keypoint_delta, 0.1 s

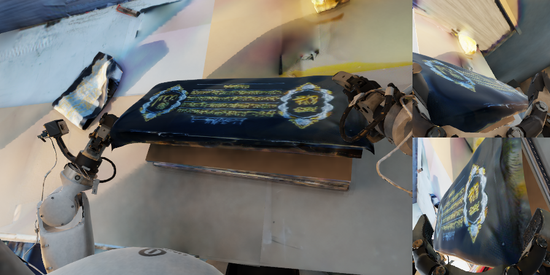R 114 509 269, -24 70 67, 47 69 -55, 120. L -407 480 319, 56 -15 81, 50 -72 -48, 120. Camera 754, -30 86 40, 94 33 0

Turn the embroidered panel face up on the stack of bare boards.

R488526489488499494496499501 L505520492504504497507507495
